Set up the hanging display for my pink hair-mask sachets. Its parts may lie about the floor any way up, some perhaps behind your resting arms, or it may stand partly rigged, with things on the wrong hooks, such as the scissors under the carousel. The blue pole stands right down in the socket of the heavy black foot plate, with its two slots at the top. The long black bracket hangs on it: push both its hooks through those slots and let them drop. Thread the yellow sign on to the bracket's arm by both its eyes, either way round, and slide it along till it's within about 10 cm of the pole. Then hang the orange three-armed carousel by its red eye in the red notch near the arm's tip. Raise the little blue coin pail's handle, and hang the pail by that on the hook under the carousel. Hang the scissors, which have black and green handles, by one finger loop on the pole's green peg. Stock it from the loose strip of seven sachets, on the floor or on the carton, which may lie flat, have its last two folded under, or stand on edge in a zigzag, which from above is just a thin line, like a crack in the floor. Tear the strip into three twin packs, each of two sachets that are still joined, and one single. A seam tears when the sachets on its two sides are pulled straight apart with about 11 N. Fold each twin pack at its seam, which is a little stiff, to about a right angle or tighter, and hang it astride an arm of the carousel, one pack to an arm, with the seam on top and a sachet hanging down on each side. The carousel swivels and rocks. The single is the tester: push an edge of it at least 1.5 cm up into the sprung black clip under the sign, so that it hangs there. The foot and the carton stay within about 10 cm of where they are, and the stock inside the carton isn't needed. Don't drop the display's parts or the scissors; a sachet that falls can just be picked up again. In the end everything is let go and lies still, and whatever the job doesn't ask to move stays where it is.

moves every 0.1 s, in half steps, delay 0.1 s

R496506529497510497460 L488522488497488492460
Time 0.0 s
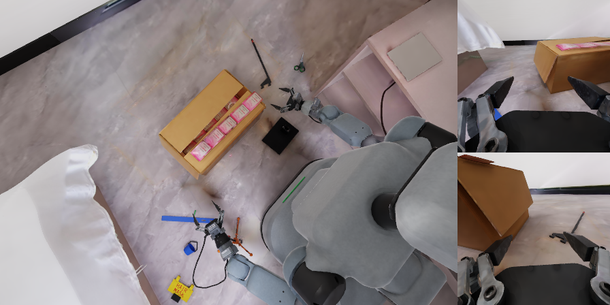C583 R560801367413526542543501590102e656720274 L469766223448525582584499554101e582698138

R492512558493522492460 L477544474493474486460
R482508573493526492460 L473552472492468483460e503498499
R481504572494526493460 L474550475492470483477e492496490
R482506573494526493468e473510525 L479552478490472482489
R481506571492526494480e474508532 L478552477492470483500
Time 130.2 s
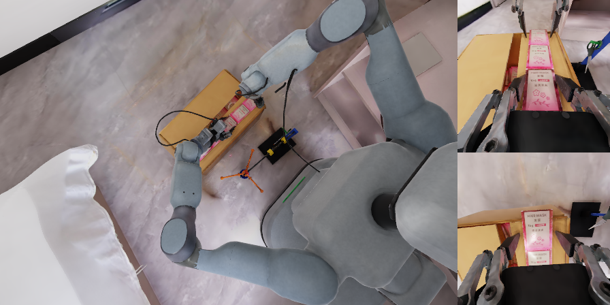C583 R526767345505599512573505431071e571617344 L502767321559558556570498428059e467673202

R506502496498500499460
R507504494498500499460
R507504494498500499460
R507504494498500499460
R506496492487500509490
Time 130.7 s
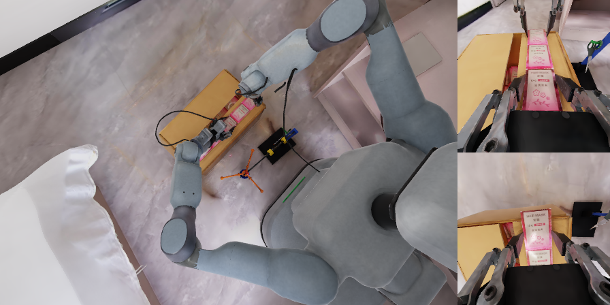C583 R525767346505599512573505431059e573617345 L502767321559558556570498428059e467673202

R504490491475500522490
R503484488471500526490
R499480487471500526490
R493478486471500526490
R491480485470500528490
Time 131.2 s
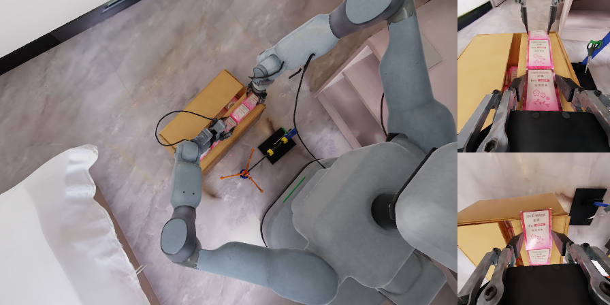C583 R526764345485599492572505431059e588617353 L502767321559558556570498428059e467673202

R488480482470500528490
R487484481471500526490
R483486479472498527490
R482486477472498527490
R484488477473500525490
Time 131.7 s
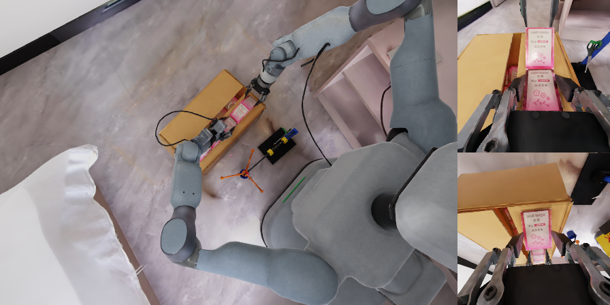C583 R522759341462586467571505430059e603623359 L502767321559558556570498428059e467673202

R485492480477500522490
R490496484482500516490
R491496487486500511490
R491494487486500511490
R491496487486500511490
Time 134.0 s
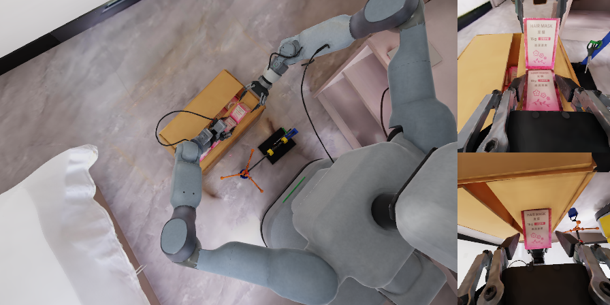C583 R518757336445566449570504429076e610637361 L502767321559558556570498428059e467673202

R483494479523498478500
R489498480524498476500
R489498480524498476500
R488498482523498478500
R488498482523498478500
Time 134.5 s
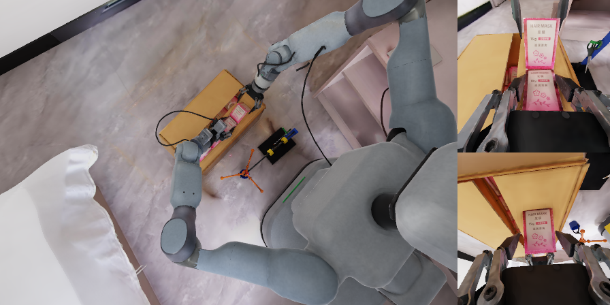C583 R515758334459584464570504429076e602627359 L502767321559558556570498428059e467673202

R490502482524498476500
R488500482524498476500
R486500483523498478500
R486500483525498478500
R487500485526498477500
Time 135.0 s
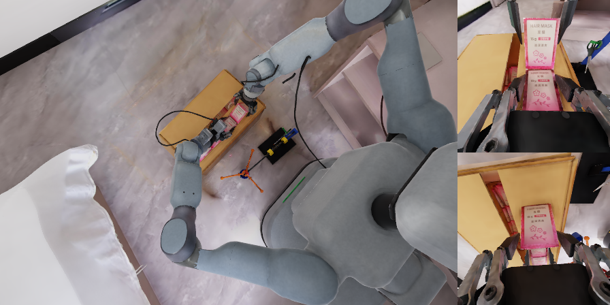C583 R512759331481597486571504430076e584618351 L502767321559558556570498428059e467673202

R487498485523498478500
R485500489522498479500
R487500494515498485500
R489502491514498484500
R492504494520500480500
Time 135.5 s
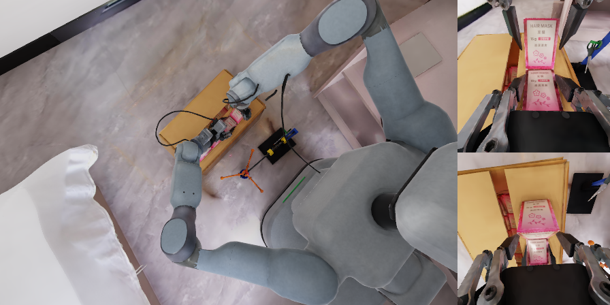C583 R509760328499600505572504431076e567616341 L502767321559558556570498428059e467673202

R490504489515500487500
R494502493504500495500
hold
hold
hold
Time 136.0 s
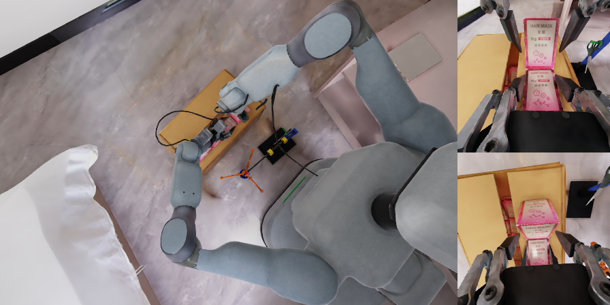C583 R508760327507599512572504431076e560617335 L502767321559558556570498428059e467673202

hold
R500500500500500500460 L500500500500500500490
R498500499500500500460
R499500497500500500460
R500500500500500500460
R500500500500500500460
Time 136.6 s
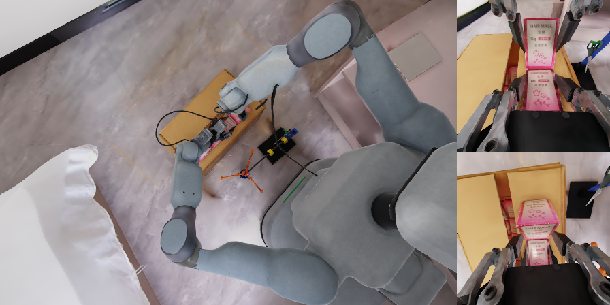C583 R508760327507599512572504431059e560617335 L502767321559558556570498428058e467673202

R498500499500500500460
R502498501
R505494504
R507488508
R510484511
R514482513 L499504497
R516480514 L495508496
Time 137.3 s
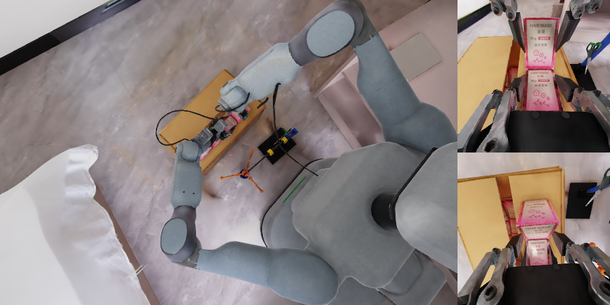C583 R509759328506599512572504431059e561615335 L503765322560557556569498428058e467673202

R512484512e504478495 L494510493
R512484512e503478493 L491512491
R511484514 L491514491
R509486509 L497504497
R509488509
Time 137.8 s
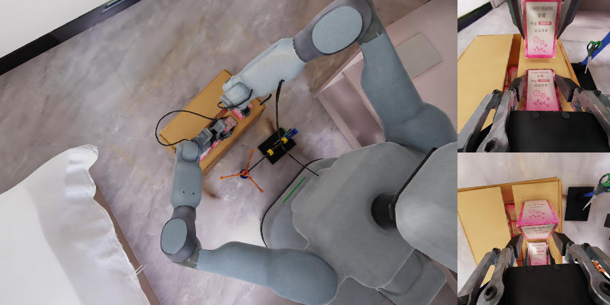C583 R511756330507599512572504431059e562611335 L502766321559558556570498428058e467672202

R509486509
R509486509
R506492507
R503496503
hold
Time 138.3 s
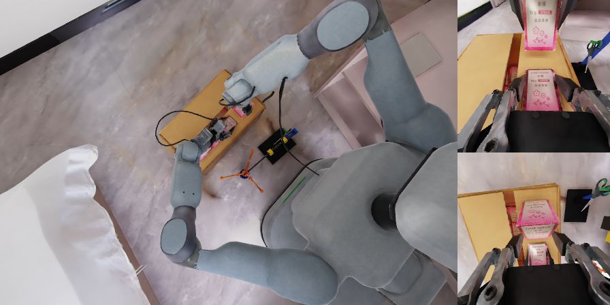C583 R513753331507599513572504431059e564609336 L502766321559558556570498428058e467672202

hold
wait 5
R501500492502514505490 L500500500500500500517
R504500482502528510490 L500500500500500500517
R509502471502534510490 L491484491500500500514
R508504467500534509490e500492496 L480468482500500500505
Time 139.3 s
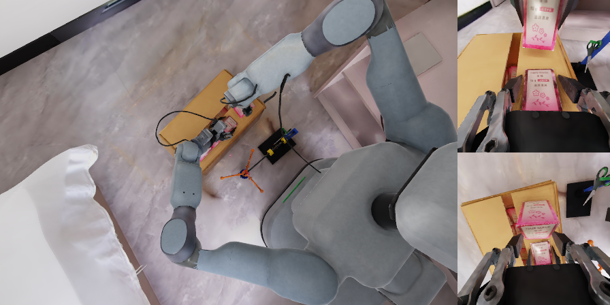C583 R513753331504599514564508424059e567610338 L503767321559558556570498428071e467673202

R508504467499532508490e490482484 L462468468
R507500479503532508490 L453476459
R506500487502518505490 L466488474
R504500482498518504490 L466492474503500499500
R503502479498528505490e493490490 L458494461
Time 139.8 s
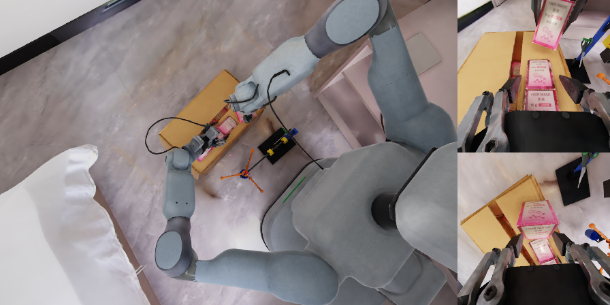C583 R514753325500599513539512409059e567608338 L495762312560558555569497428075e466668194

R502502481498520505490e492490488 L456500467501498498500
R505500485501518503490 L460500467
R506502483498528504490 L457496459503500497500
R504502482497520503490 L457498468
R504502482497520503490 L457500468e496486489
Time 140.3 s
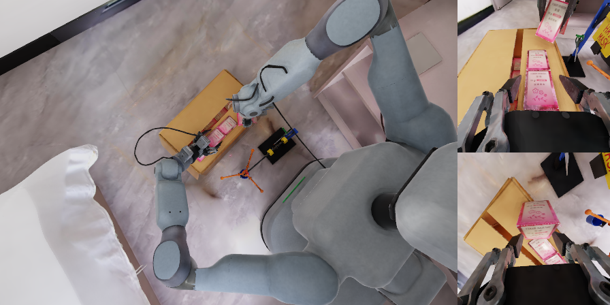C583 R515753321499599512517512402059e567607337 L485762302561556556569497428075e465667189

R504502477495528502490 L456496461e496484489
R504502482496520500490e509518515 L455500464500498500500
R503504484496522498490e511522520 L456498465
R507506475494530499490 L454496460503500497500
R500504480496520500490 L457500468
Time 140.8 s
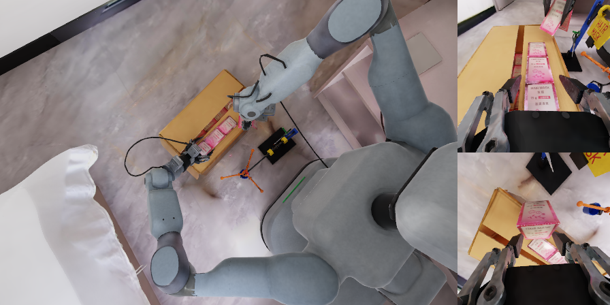C583 R516753318500600509498509400059e569609339 L478761294561555556569497428075e465665186

R504504482495520498490 L456502467
R505506478493528497490e508524517 L454496460
R500504485496520498490e513528521 L456498467
R501504483495522498490 L456498467503498499500
R503504475493530497490 L454494460
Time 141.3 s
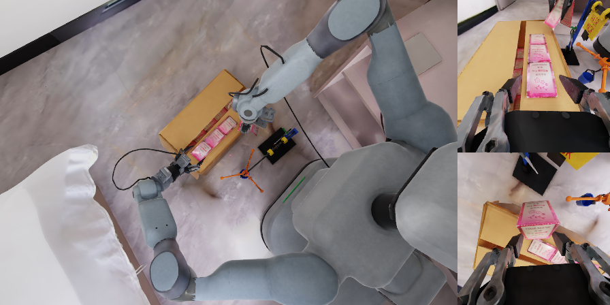C583 R517754313503600504475504403059e570614342 L467761284562554557569497428075e466665182

R500504485495520498490 L457502468
R508514468495516491490e494536508 L476500489
R514524445495522487490e482550505 L495496502
R513526442493518490490 L498496504
R511530446494496489490 L500496504
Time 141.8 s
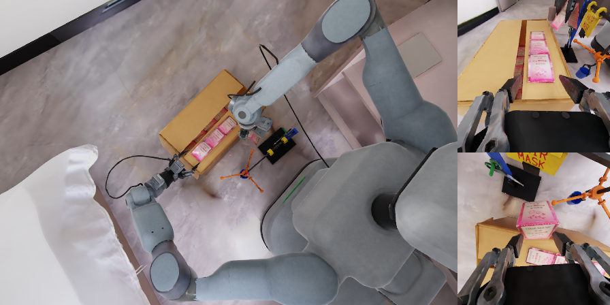C583 R519757305510600498456502410059e568620343 L461761278562554558569497428075e466666182

R514536449496484485490 L500496504
R516538446496482485490e468566488 L498496504
R509522471498490490490e494560508 L499496502e504512495
R501524474495494491490 L499498502e505512494
R496526480495496491490
